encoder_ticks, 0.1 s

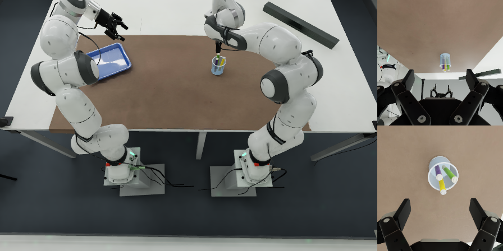R joints 12 7 13 -99 -10 111 -56, 573 -174 241, 10 -9 -99, 99 -8 11, 87. L joints 12 12 -4 -90 -42 88 -70, 600 350 300, -6 -70 -71, 100 -8 0, 87. Camera -318 -5 1105, 41 0 -91, 0 -100 0
2180,2133,2197,916,1939,3308,1410,87,2182,2186,2002,1020,1573,3054,1251,87

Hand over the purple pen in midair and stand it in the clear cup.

2179,2141,2201,944,1961,3275,1396,87,2182,2186,2002,1020,1573,3054,1251,87
